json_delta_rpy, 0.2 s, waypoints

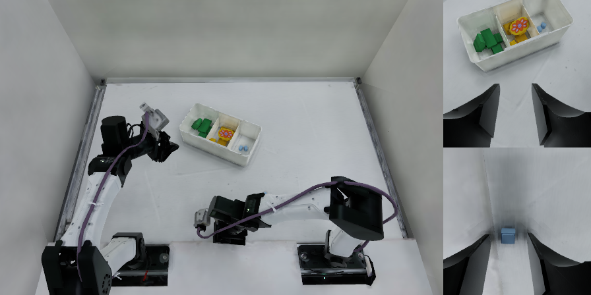R 73 5 17, 0 35 -94, 100 -1 0, 44. L 305 192 217, 61 -71 -36, -75 -66 2, 41. Camera -173 42 969, 52 -1 -86, -1 -100 0

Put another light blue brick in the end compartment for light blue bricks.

{"right": {"position": {"x": -0.4, "y": 1.3, "z": 0.7}, "rotation": {"roll": 0.5, "pitch": -0.2, "yaw": -0.3}}, "left": {"position": {"x": 0.0, "y": 0.0, "z": -0.1}, "rotation": {"roll": -0.1, "pitch": 0.1, "yaw": 0.1}, "grip": 0.42}}
